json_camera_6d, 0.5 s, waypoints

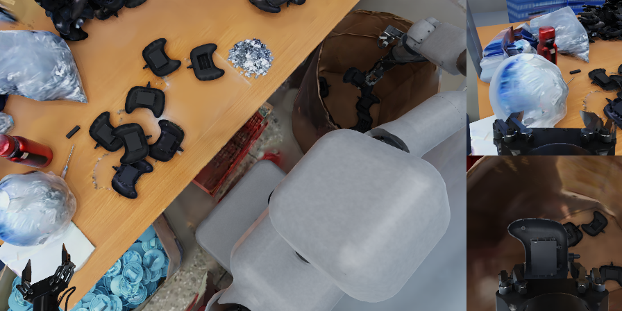R 481 -274 1358, -30 29 91, 55 -73 41, 66. L -460 242 906, -33 -64 70, 91 -42 5, 88. Camera 1108, 0 -17 -99
{"right": {"position": [0.481, -0.274, 1.358], "rotation": [-0.783, -0.619, -0.057, 0.547, -0.730, 0.410], "gripper": 0.066}, "left": {"position": [-0.460, 0.242, 0.906], "rotation": [-0.258, -0.647, -0.717, 0.907, -0.419, 0.051], "gripper": 0.088}}

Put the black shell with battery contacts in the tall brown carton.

{"right": {"position": [0.482, -0.276, 1.348], "rotation": [-0.783, -0.619, -0.058, 0.547, -0.730, 0.409], "gripper": 0.087}, "left": {"position": [-0.460, 0.242, 0.906], "rotation": [-0.258, -0.647, -0.717, 0.907, -0.419, 0.051], "gripper": 0.088}}
